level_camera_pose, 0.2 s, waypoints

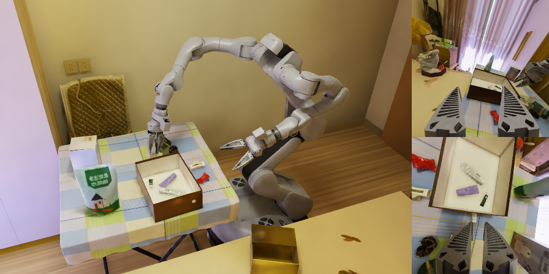R -278 1154 1557, -21 94 -26, -81 -32 -49, 34. L 104 1049 1352, -89 34 -30, -40 -30 87, 119. Camera 1286, 0 56 83, 100 0 0
R431789639479594474419468451034 L526762588411534470460470587119

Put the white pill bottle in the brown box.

R431794641479594475419469450036
